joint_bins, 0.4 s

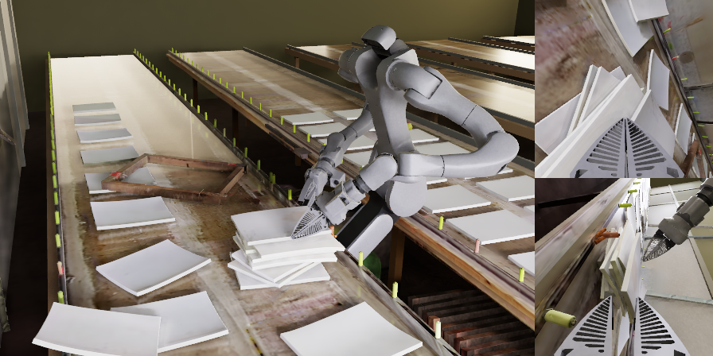R joints -129 -24 -3 -130 -91 26 -10, 269 11 111, 66 71 -24, 17 18 97, 37. L joints 122 41 -30 -138 -127 21 40, 400 263 128, 67 -31 -67, 48 -51 72, 0. Camera 998 1694 875, -32 -88 -34, -94 34 0

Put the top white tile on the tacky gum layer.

146 137 111 131 123 124 145 80 128 128 128 128 128 128 128 0
